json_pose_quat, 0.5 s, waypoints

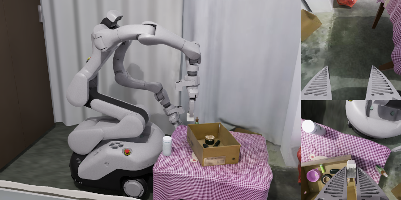R 520 -153 177, 2 0 -100, -22 98 0, 26. L 433 230 -143, 50 1 -86, -2 -100 -2, 119. Base. Camera 683 -1845 878, -22 91 -34, 97 24 0
{"right": {"position": [0.520, -0.153, 0.177], "rotation": [0.009, -0.111, 0.994, 0.000], "gripper": 0.026}, "left": {"position": [0.433, 0.230, -0.143], "rotation": [0.007, -0.965, 0.011, -0.261], "gripper": 0.119}, "base": [0.000, 0.000, 0.000]}

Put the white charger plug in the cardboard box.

{"right": {"position": [0.566, -0.205, 0.169], "rotation": [0.026, -0.199, 0.980, -0.002], "gripper": 0.019}}
